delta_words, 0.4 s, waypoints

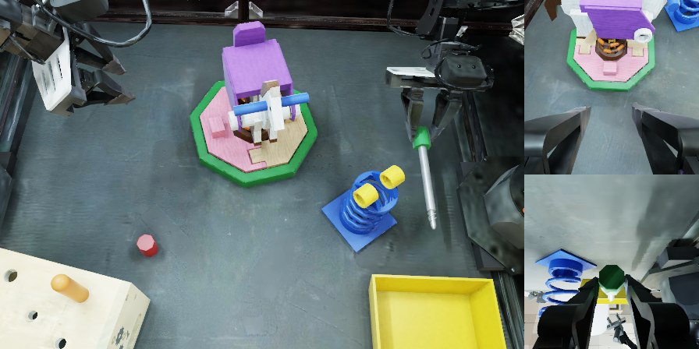R 294 621 378, -2 74 -67, 100 0 -2, 26. L -165 486 367, 62 76 21, 31 0 -95, 35. Camera 699, 4 90 44, 100 -5 0

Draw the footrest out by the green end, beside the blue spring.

R left 18 down 13 near 7 tipnear 2 ccw 10 tipright 1 close 26 L down 4 near 2 tipnear 1 open 1
